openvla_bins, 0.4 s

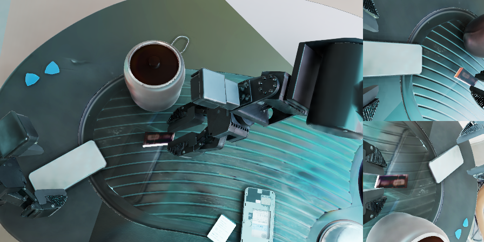R -16 31 714, -71 29 65, -3 -93 38, 22. L -234 93 681, 37 8 92, 55 79 -29, 82. Camera 708, 5 -38 -92

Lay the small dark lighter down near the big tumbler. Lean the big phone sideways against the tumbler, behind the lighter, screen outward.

128 127 135 128 128 128 0 131 130 136 128 128 128 255
